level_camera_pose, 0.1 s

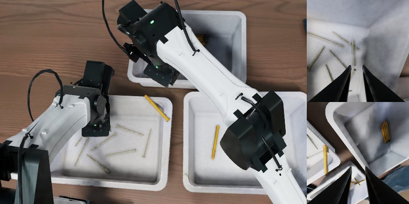R -19 715 374, 13 97 19, 56 -23 80, 29. L -226 810 285, -18 97 18, -2 -18 98, 25. Camera 873, -9 92 38, 100 10 0
R495679343513597519556477580029 L444703321482597518498482598025

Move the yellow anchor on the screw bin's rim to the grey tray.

R490673335504599513568488573030
